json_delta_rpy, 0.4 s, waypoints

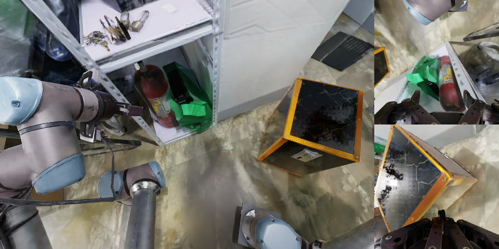R 534 -623 403, -36 43 -83, 44 -71 -55, 0. L 262 230 606, 49 -2 -87, 3 100 -1, 88. Camera 58 -90 1048, 37 23 -90, 26 -96 -14

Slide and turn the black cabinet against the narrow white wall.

{"right": {"position": {"x": 1.8, "y": 15.2, "z": -7.2}, "rotation": {"roll": 0.2, "pitch": 0.0, "yaw": -0.5}}}
